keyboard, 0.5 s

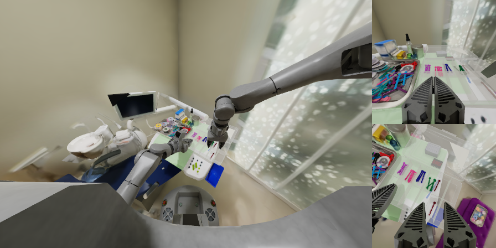R 182 508 452, 10 96 25, 98 -5 -19, 61. L 37 552 545, 52 47 71, 81 -1 -59, 2. Base. Camera 586, 0 59 81, 100 0 0

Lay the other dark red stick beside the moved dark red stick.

R> d10 f1 w23 k4 q19 l1 L> x2
